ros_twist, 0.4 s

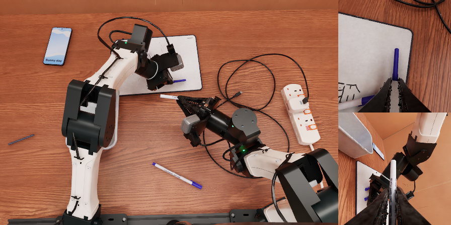R 316 -17 176, 59 81 -5, 38 -22 90, 8. L 448 11 39, 3 -61 -79, -97 -19 12, 7. Camera 7 24 905, 35 -1 -93, -3 -100 0

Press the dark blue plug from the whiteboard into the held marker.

right_twist: {linear: {x: -0.001, y: -0.001, z: 0.000}, angular: {x: -0.20, y: -0.27, z: 0.02}}
right_gripper: {position: 0.002}
left_twist: {linear: {x: -0.068, y: 0.051, z: 0.077}, angular: {x: -0.04, y: 0.08, z: 0.03}}
left_gripper: {position: 0.001}
